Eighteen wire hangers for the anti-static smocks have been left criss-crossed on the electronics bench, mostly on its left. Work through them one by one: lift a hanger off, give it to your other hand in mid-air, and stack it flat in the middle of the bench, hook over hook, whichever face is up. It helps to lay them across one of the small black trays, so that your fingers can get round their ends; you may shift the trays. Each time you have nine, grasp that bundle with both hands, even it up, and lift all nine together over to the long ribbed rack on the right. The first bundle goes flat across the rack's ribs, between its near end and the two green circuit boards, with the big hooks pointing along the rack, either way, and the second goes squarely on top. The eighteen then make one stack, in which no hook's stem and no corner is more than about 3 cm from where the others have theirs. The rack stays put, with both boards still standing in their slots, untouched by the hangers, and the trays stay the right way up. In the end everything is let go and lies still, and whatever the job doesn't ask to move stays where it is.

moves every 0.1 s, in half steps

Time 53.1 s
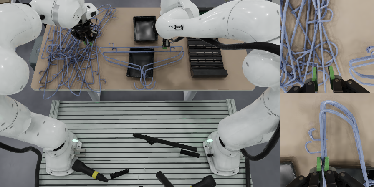C564 R536720422501600499500499400004e596608329 L434716425500600500599500487020e406603318

hold
hold
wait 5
R510510496 L500522498
R522518491 L500544498
R520524493 L500558502
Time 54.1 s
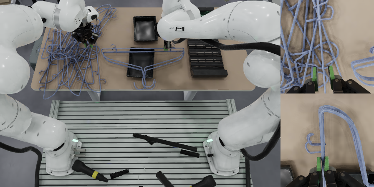C564 R538722420501600499500499400004e597608328 L434721424500600500599500487020e407604319

R512520497 L500554506
R502516500 L500538504
R500514502 L500532502
R498508502 L500522502
R500504502 L500518504
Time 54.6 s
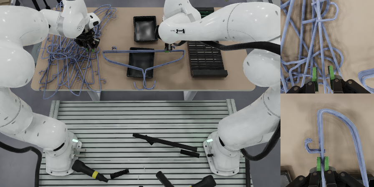C564 R539725420500600499500499400004e597608328 L434729424500600500599500487020e408605323

R500502502500502498515 L502510504
R500502502500502498516 L502506502
R500502502500500498515 L502502502500500500480
R500502502500500500507 L500502502500500500480
R500480502 L500502502500500500483
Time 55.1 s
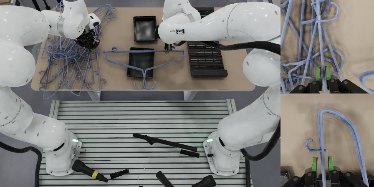C564 R539725420501600499500499400019e597608329 L434730424500600500599500487006e408605324

R500460500 L500502502500500500492
R484442503
R468444508
R453462514 L500480502
R453478518 L500458502500498500496
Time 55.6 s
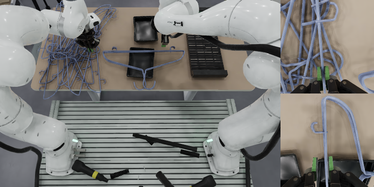C564 R533713423500600499500499400019e596608328 L434729425500600500599500487004e408605324

R451486521 L501446510500482500496
R449486521 L503448516500468498496
R449484521 L511468523498462498496
R449484521 L517480523498462498496
R451484521 L521490525498462498496
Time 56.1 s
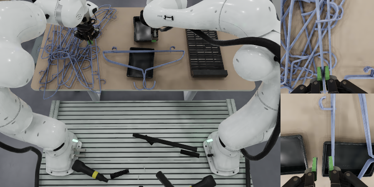C564 R519710428500600499500499400019e591613336 L436719430501600500598499517004e408605323

R449484521 L523492523500462496496
R449484521 L521492519500462496496
R449484521 L521492517500464498496
R449484521500500500500 L521494515500464498496
R451484521 L519494515500462498496
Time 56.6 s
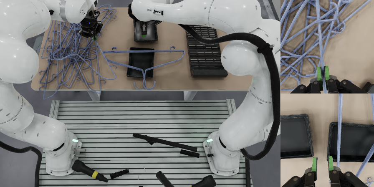C564 R506706433500600499500499400019e585619344 L441718436504600502586496550004e410606327

R451484522 L517494513500462498496
R451484522 L517492511500462498496
R469490514 L510494507500478498496
R490496504 L510496503500478498496
R504498500 L512496505500468498496
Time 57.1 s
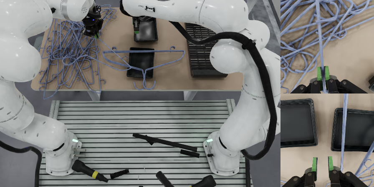C564 R498703436500600499500499400019e580625349 L443717438504600503569495573004e410607329

R504498500 L516494507502464498496
L516494505502462498496
L514494501502462498496
L516494497502462498496
L516492495502462498496
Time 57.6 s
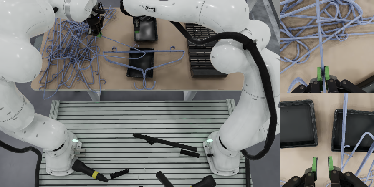C564 R499703436501600499500499400019e581624349 L448715439505600506539492592004e411607328

L514492491502464500496
L516492491502464500496
L516494491504466500496
L510496492502478500496
L508496492502484500496
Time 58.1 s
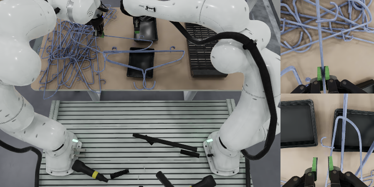C564 R499703436500600499500499400019e581624349 L451714437503600509512490599004e412606327

L510494492500482500496
L514494491502480500496
L512494491502482500496
L506496494502490500496
L500496496
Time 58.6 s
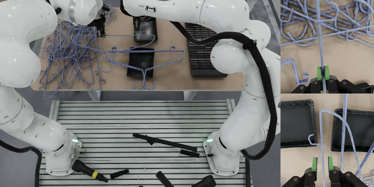C564 R499703436500600499500499400019e581624349 L453714436502599511499489599004e412606325

hold
hold
hold
hold
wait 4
R496518500
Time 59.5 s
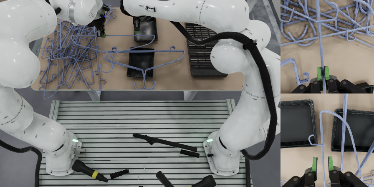C564 R499704436500600499500499400019e581625349 L453713436502599511499489599004e412606325

R492538500
R492548500
R494540504
R500524504
R500518502
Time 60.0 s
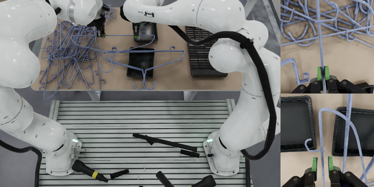C564 R498712436500600499500499400019e580626350 L453713436502599511499489599004e412606325

R500512502
R498504502
hold
hold
R500502502502500500480
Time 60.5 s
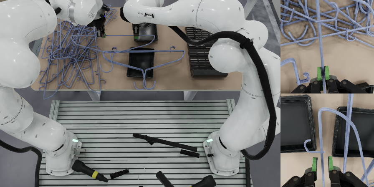C564 R498713436500600499500499400018e580626350 L453713436502599511499489599004e412606325

R500502504502500500480
R500502502502500500482
R502500500500500498492
L500500500500500500516
L500500500500500500516
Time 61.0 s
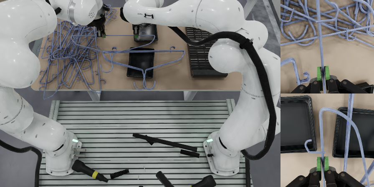C564 R498713436501600499500499400004e580626350 L453713436502599511499489599009e411606325

L498474496498508500515
L500448494498518500506
L498448494496528500500
L494474496496534500500
R520500493 L490498503496536500500
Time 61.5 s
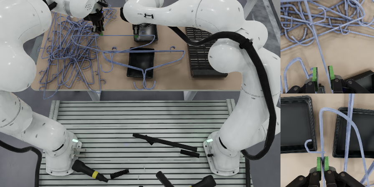C564 R498714436501600499500499400004e580625350 L452705435503600508521491597020e410605322

R543502484 L486498507498536500500
R559500477 L484500507498536500500
R557500475 L484508507496536500500
R551502475 L486512505496536500500
R553504475 L488512505498536500500
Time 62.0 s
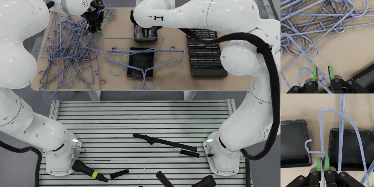C564 R511714431501600499500499400004e587618343 L448706436504600505553494585020e410605324

R555502475 L488514505498534500500
R553502475 L488518505498534502500
R553504477 L488518507498536502500
R553508477 L490516506498536502500
R553510477 L488514505498536502500
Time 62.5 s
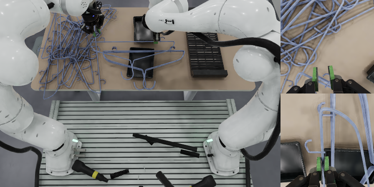C564 R525715426501600499500499400004e592612334 L444710436503600502577496563020e410606326

R549512478500500500496 L488516505498534502500
R531508484 L492510504498520500500
R525508489 L492508504500518500500
R523510489 L496508504500520500500
R529512487 L494510504500518502500
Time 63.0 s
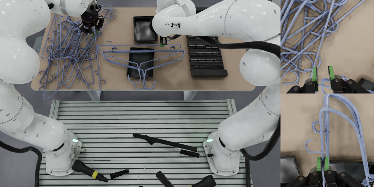C564 R533718423502600499500499400004e595609330 L442712437502600501589498546020e410606327

R521508489 L494510504500514502500
R510502494 L494510504500520502500
R504500498 L492512504500526500500
L492514504500522500500
L492512504500520500500
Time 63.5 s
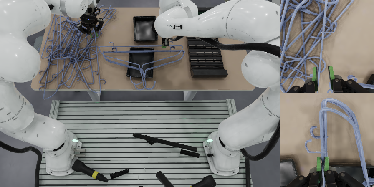C564 R535718422501600499500499400004e596608328 L440714437501600500596499529020e410607328

L494512504500524502500
L492514506500524502500
L494510504500514500500
L498506502
hold
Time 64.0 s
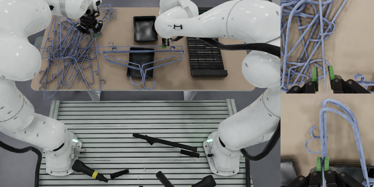C564 R535718422501600499500499400004e596608328 L439716438500600500599500516020e410607329

hold
hold
hold
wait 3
R512510495 L502520502
R524520491 L502542502
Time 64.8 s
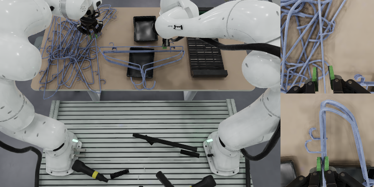C564 R537720421501600499500499400004e596608328 L439718438500600500599500516020e410607330

R522524491 L502554502
R510520494 L502548502500502500500
R500516498 L500532500
R500516500 L500526502
R498510502 L500520502
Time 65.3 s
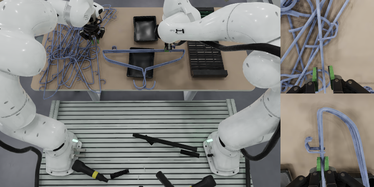C564 R539724420501600499500499400004e596608327 L439728438500600500599500515020e412609334

R498504502 L500516502
R498500502502500498516 L500508502
R500500502502500498516
R500502500500502498515 L500500500500500500480
R500502500500500500513 L500502500500500500480
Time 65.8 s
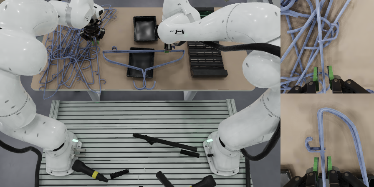C564 R539724420502600500500500400017e596608327 L439730438500600500599500515013e412609335

R500480500 L500502500500500500483
R498458500 L500500500500500500492
R484442505
R470446510
R455466516 L500480502
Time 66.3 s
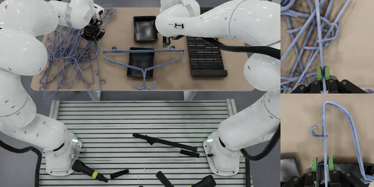C564 R535714422501600500501500400019e596608326 L439730438500600500599500515004e412609334

R453478518 L500458502
R451486522 L494442504500486500496
R451486522 L486442509498472498496
R451486521 L491464514498464496496
R451486521 L499476516496462496496
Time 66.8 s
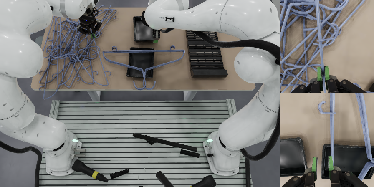C564 R522710427501600500501500400019e591612334 L438718440502600500594498535004e411608332

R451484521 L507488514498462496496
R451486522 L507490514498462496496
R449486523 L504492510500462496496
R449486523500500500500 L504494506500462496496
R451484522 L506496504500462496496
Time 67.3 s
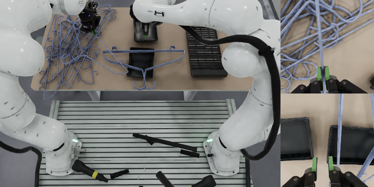C564 R508706433501600500501500400019e585618342 L439716443507600500575495566004e411609333

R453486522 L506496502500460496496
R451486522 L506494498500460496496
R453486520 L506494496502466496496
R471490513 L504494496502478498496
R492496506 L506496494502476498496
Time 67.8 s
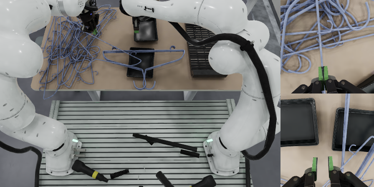C564 R498703437501600500501500400019e579625348 L441715443509599503552492585000e410608331

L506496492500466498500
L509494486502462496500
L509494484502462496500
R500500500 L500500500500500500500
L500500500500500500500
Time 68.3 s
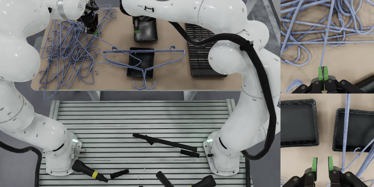C564 R498703437501600500501500400019e579625349 L442714441511599506533491594000e410607328

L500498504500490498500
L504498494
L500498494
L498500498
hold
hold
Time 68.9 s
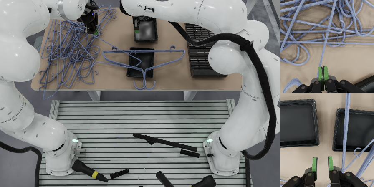C564 R498703437501600500501500400019e580624348 L443714441511599507530490595000e410607329

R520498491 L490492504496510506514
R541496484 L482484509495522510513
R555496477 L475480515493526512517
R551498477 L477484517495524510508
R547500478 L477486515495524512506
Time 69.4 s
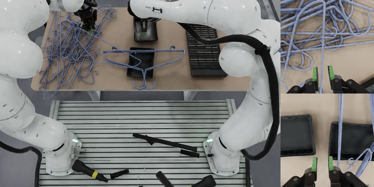C564 R509702433502600500501500400019e585618342 L438710444504600502548497588020e410608331

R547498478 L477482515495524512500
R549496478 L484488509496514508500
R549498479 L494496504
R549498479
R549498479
